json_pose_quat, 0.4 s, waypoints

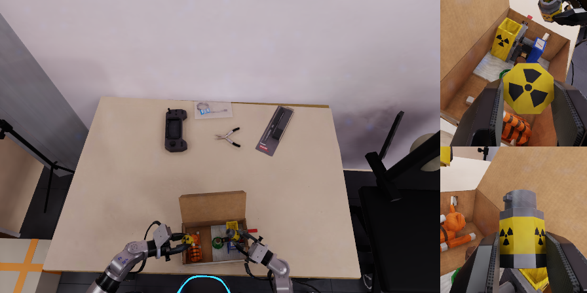R 254 -84 136, 53 85 -7, 83 -50 26, 30. L 229 83 146, 31 -88 -35, -84 -43 32, 33. Camera 67 -23 1098, 48 1 -87, 5 -100 2
{"right": {"position": [0.254, -0.084, 0.136], "rotation": [0.251, -0.587, -0.435, -0.635], "gripper": 0.030}, "left": {"position": [0.229, 0.083, 0.146], "rotation": [0.405, 0.744, -0.350, 0.400], "gripper": 0.033}}

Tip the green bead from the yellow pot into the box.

{"right": {"position": [0.276, -0.108, 0.121], "rotation": [0.248, -0.617, -0.458, -0.590], "gripper": 0.015}, "left": {"position": [0.231, 0.133, 0.123], "rotation": [0.334, 0.786, -0.329, 0.403], "gripper": 0.022}}
